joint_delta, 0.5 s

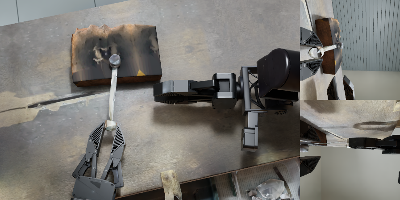R joints -86 -29 146 -70 27 -25 -65, 413 -25 80, 8 99 -7, 4 7 100, 28. L joints -3 47 -71 -105 16 -29 52, 346 85 57, 96 -27 -8, -27 -96 1, 26. Camera 143 16 971, 28 -2 -96, -8 -100 0

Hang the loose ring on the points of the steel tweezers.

R500500500500500500500501 L469485512519535513471490
